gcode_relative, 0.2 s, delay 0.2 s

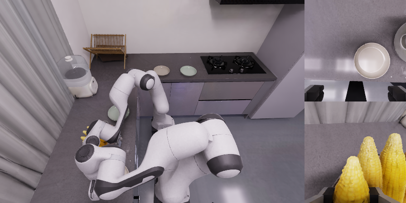R 514 36 161, 42 -39 -82, -37 -90 23, 37. L 333 303 323, 2 2 -100, 1 -100 -2, 78. Camera 95 530 1119, -2 -68 -74, -100 3 0

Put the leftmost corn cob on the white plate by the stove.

T1 G91 G1 X-5.8 Y-8.7 Z45.2 A1.0 B4.5 C0.2 S0.0
